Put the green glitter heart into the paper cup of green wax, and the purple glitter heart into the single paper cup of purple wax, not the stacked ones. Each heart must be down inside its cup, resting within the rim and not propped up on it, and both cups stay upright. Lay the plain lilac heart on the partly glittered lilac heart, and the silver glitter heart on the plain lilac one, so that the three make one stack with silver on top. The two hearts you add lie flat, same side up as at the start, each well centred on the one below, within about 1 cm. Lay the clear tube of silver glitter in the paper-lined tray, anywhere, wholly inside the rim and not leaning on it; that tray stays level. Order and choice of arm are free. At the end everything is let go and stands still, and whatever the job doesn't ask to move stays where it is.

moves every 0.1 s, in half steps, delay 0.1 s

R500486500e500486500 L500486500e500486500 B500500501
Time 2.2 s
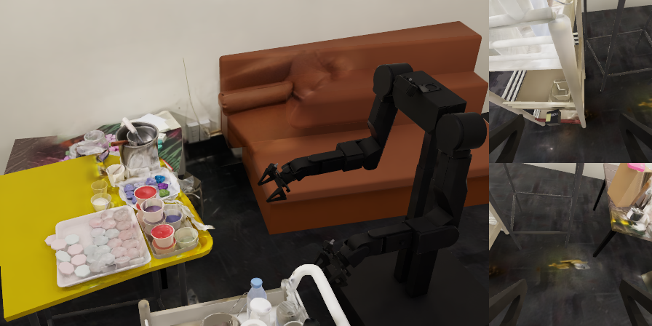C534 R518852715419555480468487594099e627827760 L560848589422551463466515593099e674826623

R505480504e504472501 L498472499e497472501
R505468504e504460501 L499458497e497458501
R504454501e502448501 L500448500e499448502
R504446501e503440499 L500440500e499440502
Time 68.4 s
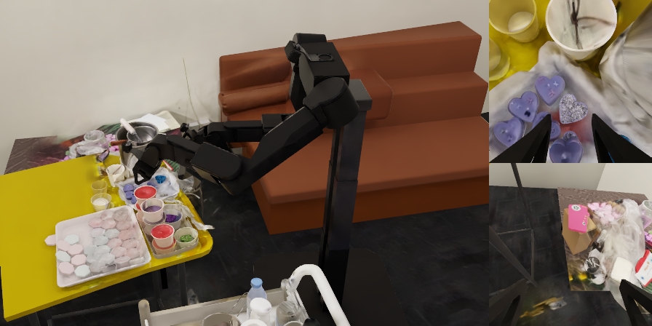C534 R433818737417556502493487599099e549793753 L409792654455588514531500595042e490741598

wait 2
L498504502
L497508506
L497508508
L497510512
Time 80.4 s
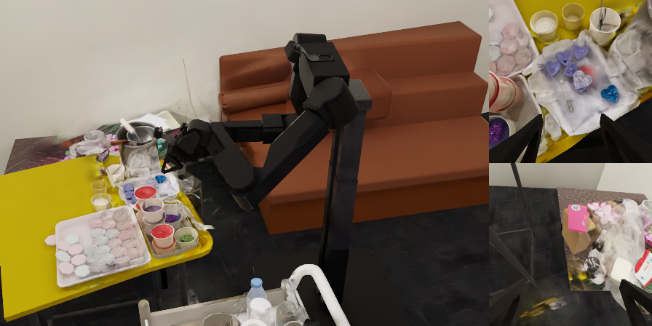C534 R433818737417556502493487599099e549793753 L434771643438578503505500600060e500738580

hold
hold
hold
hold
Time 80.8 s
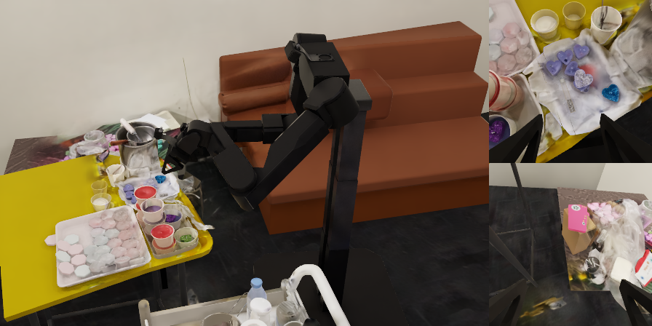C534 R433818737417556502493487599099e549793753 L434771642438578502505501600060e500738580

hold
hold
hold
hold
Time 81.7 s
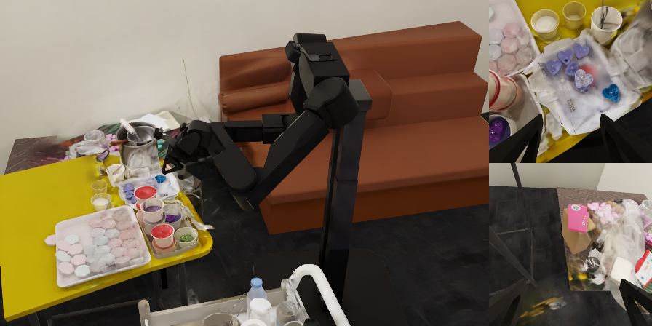C534 R433818737417556502493487599099e549793753 L434771642438578502505501600060e500738579

done
